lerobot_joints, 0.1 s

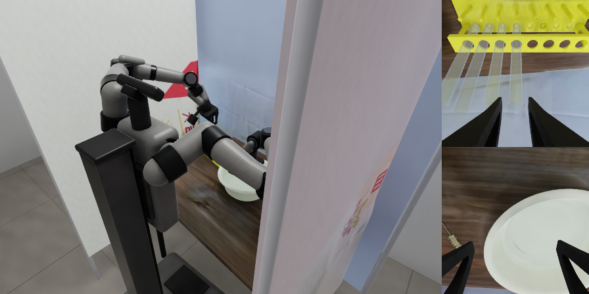R joints -16 82 -15 -142 -21 -47 -85, 307 -193 167, 0 -2 -100, 4 100 -2, 89. L joints -84 50 -79 -96 -63 -45 -29, 480 144 229, 39 -11 -91, 26 97 -1, 28. Camera -433 -666 909, 63 53 -56, 64 -77 0
{"right_j1.pos": -16.4, "right_j2.pos": 82.5, "right_j3.pos": -15.1, "right_j4.pos": -142.2, "right_j5.pos": -21.1, "right_j6.pos": -46.5, "right_j7.pos": -85.3, "right_grip.pos": 99, "left_j1.pos": -83.7, "left_j2.pos": 50.2, "left_j3.pos": -79.0, "left_j4.pos": -95.7, "left_j5.pos": -62.9, "left_j6.pos": -44.8, "left_j7.pos": -29.2, "left_grip.pos": 31}

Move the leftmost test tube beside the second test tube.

{"right_j1.pos": -16.4, "right_j2.pos": 82.5, "right_j3.pos": -15.1, "right_j4.pos": -142.2, "right_j5.pos": -21.1, "right_j6.pos": -46.5, "right_j7.pos": -85.3, "right_grip.pos": 99, "left_j1.pos": -88.3, "left_j2.pos": 56.4, "left_j3.pos": -81.4, "left_j4.pos": -103.1, "left_j5.pos": -59.3, "left_j6.pos": -45.3, "left_j7.pos": -30.8, "left_grip.pos": 77}
